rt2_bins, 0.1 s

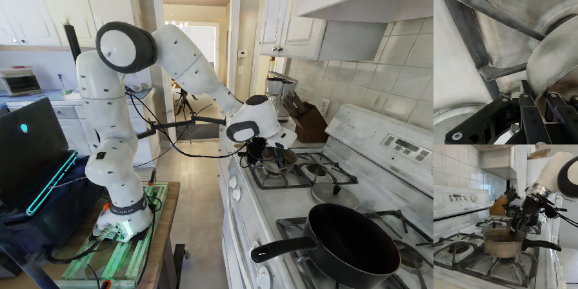R 619 93 58, 47 13 -87, 7 98 19, 6. Camera 322 -503 496, 2 88 -48, 100 -2 1

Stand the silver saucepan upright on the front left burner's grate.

0 128 128 128 128 128 128 241
